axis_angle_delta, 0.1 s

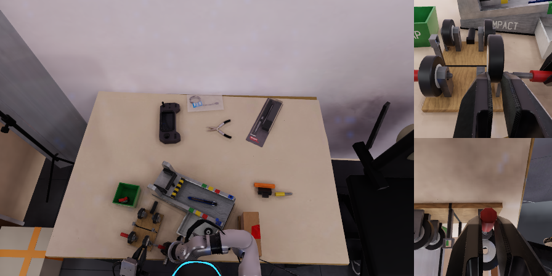R 173 150 43, 16 62 -77, -97 24 0, 12. L 164 220 60, 94 -24 -26, -25 -97 0, 12. Camera 67 -24 1099, 48 3 -88, 5 -100 -1

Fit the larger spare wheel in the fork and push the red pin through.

right position: 0.0 0.0 0.0; rotation: -0.95 0.21 0.23 0.1; gripper: 0.0
left position: 0.1 0.2 -0.9; rotation: 0.54 0.31 0.78 0.6; gripper: 0.0
